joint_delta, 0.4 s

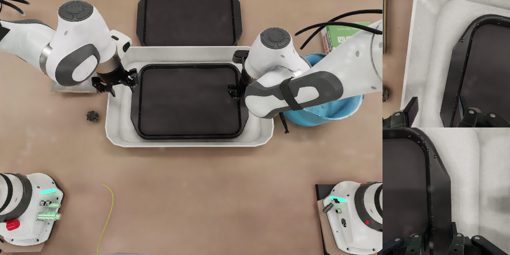R joints 47 20 -4 -137 5 157 39, 365 -180 28, 0 0 -100, 4 -100 0, 35. L joints -43 5 5 -145 -6 148 -47, 349 245 102, -6 -2 -100, 25 -97 1, 62. Camera 1 3 860, 28 1 -96, 2 -100 0

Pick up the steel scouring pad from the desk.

R500500500500500500500465 L534408535386415514425501
